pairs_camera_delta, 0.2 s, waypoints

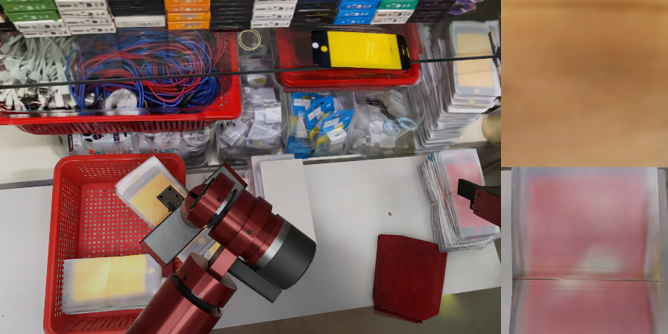R 419 34 736, -17 -23 96, 98 -7 16, 78. L -103 87 665, -23 20 95, 68 -66 31, 73. Camera 781, 12 -31 -94

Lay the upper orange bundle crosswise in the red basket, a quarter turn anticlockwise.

R: position x=+0 y=+0 z=+0 rotation rx=+0.1 ry=-0.1 rz=+0.1 | L: position x=-35 y=-7 z=-2 rotation rx=+2.8 ry=-7.0 rz=-21.4 grip=-40
